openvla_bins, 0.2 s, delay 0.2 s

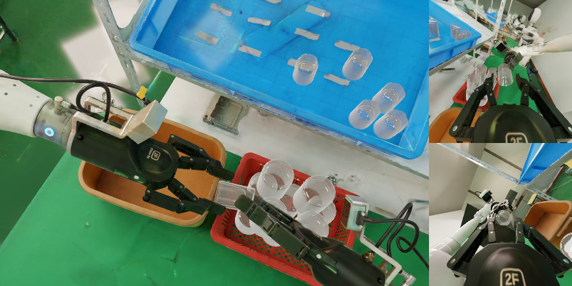R 46 89 568, -81 -58 6, 14 -8 99, 40. L 15 78 569, 92 39 10, -23 71 -66, 59. Camera 886, 0 -38 -92

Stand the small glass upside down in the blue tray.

141 124 126 126 141 124 0 112 127 127 128 128 128 160
